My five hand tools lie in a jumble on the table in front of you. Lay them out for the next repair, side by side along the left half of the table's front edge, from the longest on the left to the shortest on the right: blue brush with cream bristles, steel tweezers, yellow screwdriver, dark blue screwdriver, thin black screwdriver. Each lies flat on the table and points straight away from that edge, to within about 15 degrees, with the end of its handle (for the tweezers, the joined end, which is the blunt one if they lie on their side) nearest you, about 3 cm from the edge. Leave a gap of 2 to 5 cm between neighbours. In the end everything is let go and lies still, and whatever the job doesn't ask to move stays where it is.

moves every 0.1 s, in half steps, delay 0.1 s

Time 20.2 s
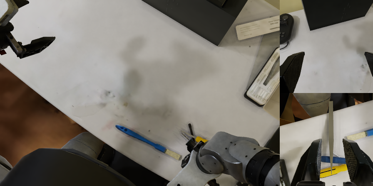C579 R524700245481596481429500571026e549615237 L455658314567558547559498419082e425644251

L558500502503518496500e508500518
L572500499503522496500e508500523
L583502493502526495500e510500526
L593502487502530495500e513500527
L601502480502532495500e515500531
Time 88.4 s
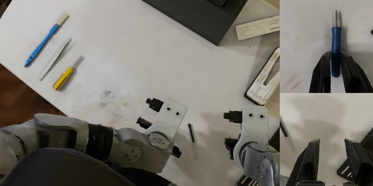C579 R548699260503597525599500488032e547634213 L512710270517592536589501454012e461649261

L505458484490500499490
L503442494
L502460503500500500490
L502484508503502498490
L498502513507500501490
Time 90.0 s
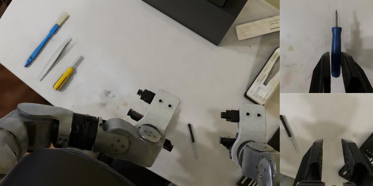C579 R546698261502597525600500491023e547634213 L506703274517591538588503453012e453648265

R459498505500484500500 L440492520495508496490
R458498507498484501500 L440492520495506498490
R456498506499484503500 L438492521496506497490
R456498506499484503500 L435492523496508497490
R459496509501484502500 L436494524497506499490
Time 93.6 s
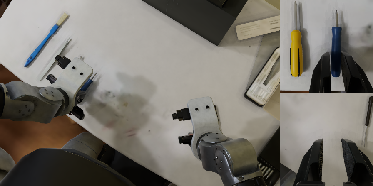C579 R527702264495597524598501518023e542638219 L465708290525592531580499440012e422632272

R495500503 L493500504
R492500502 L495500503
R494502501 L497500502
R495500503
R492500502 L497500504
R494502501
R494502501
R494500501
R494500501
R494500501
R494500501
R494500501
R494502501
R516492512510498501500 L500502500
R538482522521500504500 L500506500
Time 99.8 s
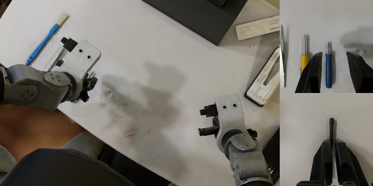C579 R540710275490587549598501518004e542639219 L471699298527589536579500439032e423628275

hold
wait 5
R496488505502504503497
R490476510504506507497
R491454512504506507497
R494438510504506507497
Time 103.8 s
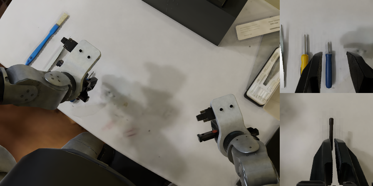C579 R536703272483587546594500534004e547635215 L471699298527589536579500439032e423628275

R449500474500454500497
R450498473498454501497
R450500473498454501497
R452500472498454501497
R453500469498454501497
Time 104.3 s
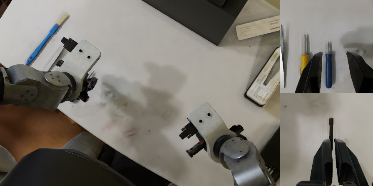C579 R527702268468587538577500563004e548633215 L471699298527589536579500439032e423628275

R453500469500452500497
R453500469500452500497
R453500469498454501497
R452500467498454501497
R452500467498454501497
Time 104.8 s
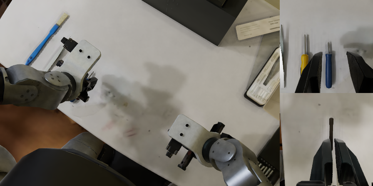C579 R518701262458587526552500586004e549631217 L471699298527589536579500439032e423628275

R449500466498454501497
R450506468498454501497
R453510469498456501497
R469510476498470501497
R485520481497482499497
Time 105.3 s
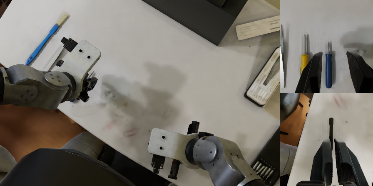C579 R509701257451586512522499598004e548632221 L471699298527589536579500439032e423628275

R489526485497488499497
R490526490497490499497
R493524488497492499497
R493518488
R496518489
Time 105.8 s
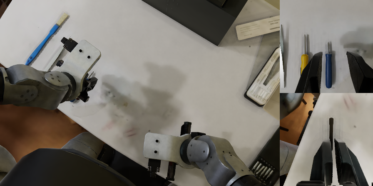C579 R507705256451587507513499599004e546634223 L471699298527589536579500439032e423628275

R496520489
R495522491
R495520491
R497512490
R497508490
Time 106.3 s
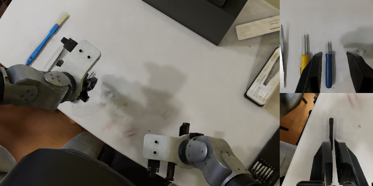C579 R507708256451587507513500599004e544635224 L471699298528589536579500439032e423628275

R497504490
R497506490
R494504490
R496504489
R494504490
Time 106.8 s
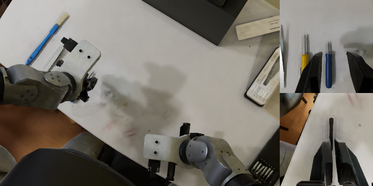C579 R507709256451587507513500599004e544635224 L471699298528589536579500439032e423628275

R494504490
R494504490
R494504490
R494504490
R494504490
R494504490
R496502493
R496502493
R496502493
R497502495
R497502495
R497502495
R497502495
R497502495
R497502495
R498502497
R498502497
R498502497
hold
R498504497 L518498479500514500491
R497506499 L536498457498530501491
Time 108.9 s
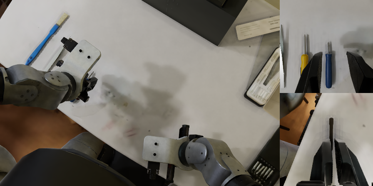C579 R506709255451587506512501599004e544635224 L472699297528589536579500439030e423628275

R490496503500500504521 L548496441499542503495
R483484507499502507521 L548496439499544503500
R487470505499502507514 L547498437497544504500
R492458507 L546498438498544505500
R521448504500508504500 L540498444500540504500
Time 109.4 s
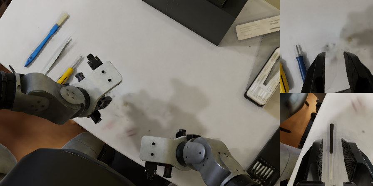C579 R505707255449586506512501599023e545635223 L482698286537589525558499419023e427631277

R539442501500512504500 L535498448500536504500
R542446502501514506500 L529498457500530504500
R547464502504516507500 L528498459499528503500
R558482502504518507500 L526498460499528503500
R573492500504520507500 L528498459499530503500
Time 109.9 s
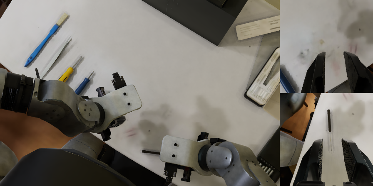C579 R515698254448585510521502598023e551628218 L490697275540590515537499407023e432633279

R555496504503514505500 L518500471501522502500
R557498503505516504500 L518500471501520502500
R567500501505518504500 L523498467501524502500
R584502499505524504500 L531496462501528502500
R561498503504518503500 L518500474502520503500
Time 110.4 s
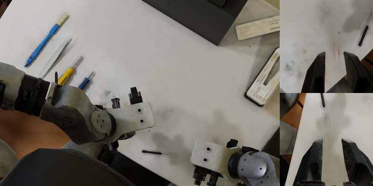C579 R528699252446583517532501595023e553627214 L495696268542590508520499402023e438635280

R534496504503510501500 L523500467500524504500
R513494507 L527502462500530504500
R509496504 L526500465500528504500
R507496505 L516510471500522504500
R507496505 L516514475502520503500
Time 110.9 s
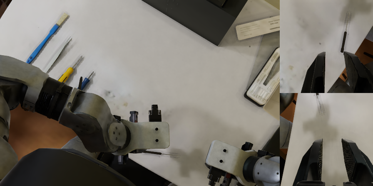C579 R533699252447582520536501593023e552627213 L501696260541591499501499400023e446637281

R507496505 L519514476502520503500
R507496505 L515512482504516503500
R507496505 L511510487503514501500
R507496505 L507506492503510501500
R506498503 L505508497
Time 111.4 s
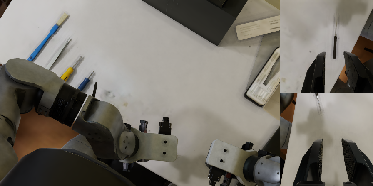C579 R533699252446582520537501593023e552627213 L504699256539592495489499401023e452639280

R506498503 L503512498
R506498503 L503514501
R506498503 L504514500
R506498503 L503510498
R504498503 L503506498
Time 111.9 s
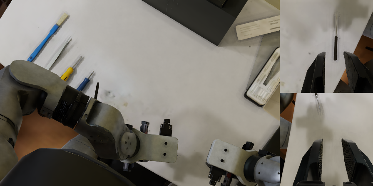C579 R533699252447582521537501593023e552627213 L504701256539592495488500401023e453639279

R504498503 L503502498
L504500495
R504498503 L504498495
R502498503 L503498496
hold
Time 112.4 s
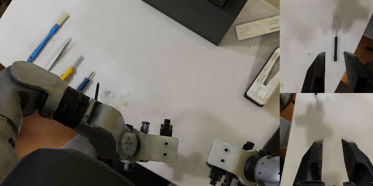C579 R534699252447582521537501593023e552627213 L504702256539592495488500401023e453640279

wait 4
L502514495
L503526494
L501534497500502500500
L499532498
L499526498
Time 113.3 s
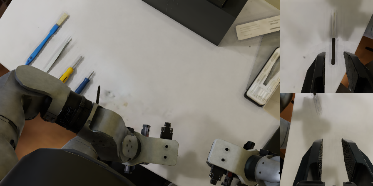C579 R534699253447582521538501593023e552627213 L505706254539592494487500401023e454641277

L500522500
L499516503
L499512503
L500508500
L500506500
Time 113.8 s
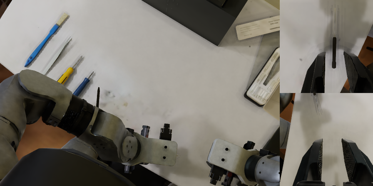C579 R534699253447582521538501593023e552627213 L505709254539592494486500401023e454642276

L500504500500502500477
L500504500500502500477
L500502500500500500491
hold
hold
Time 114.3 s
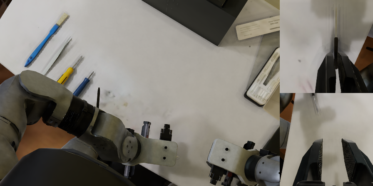C579 R534699253447582521538501593023e552627213 L505710254539592494486499401004e454642276

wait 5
L503488496497500499497
L504472491495498498497
L504450491
L504436495
L502458499500502500497
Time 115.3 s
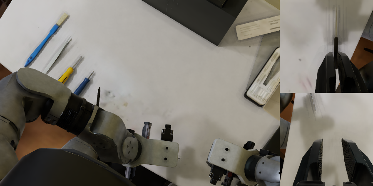C579 R534699253447582521538501593023e552627213 L505705253540591493487498401004e454641277

L499486498
L496506505503502501497
L497508506
L499506507
hold
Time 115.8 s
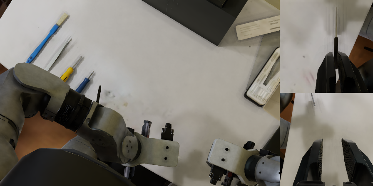C579 R534699253447582521538501593023e552627213 L505703254539592493486499401004e454640278

hold
hold
hold
L484498516502486499497
L468496529502470499497
L460492536500460500497
